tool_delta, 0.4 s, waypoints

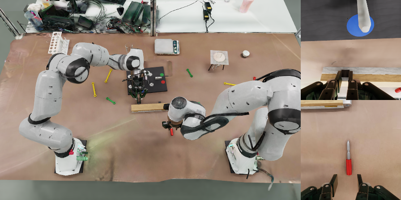R 134 1200 413, 0 100 0, 100 0 6, 41. L -83 1252 626, 4 72 -69, 100 0 6, 16. Camera 1286, 0 89 45, 100 0 0

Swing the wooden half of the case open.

R500500500500500500499 L470497487500541500484
